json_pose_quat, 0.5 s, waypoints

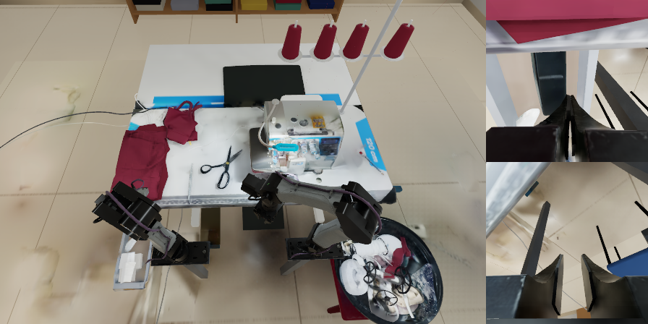R 109 -62 56, 8 -8 -99, -64 -77 1, 24. L 127 407 -35, 30 -12 -95, -1 -99 13, 0. Camera -179 42 971, 51 -3 -86, -4 -100 2
{"right": {"position": [0.109, -0.062, 0.056], "rotation": [0.023, 0.939, -0.341, 0.049], "gripper": 0.024}, "left": {"position": [0.127, 0.407, -0.035], "rotation": [0.063, 0.986, 0.005, 0.152], "gripper": 0.000}}

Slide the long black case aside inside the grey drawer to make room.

{"left": {"position": [0.132, 0.411, -0.056], "rotation": [0.068, 0.983, 0.009, 0.170]}}
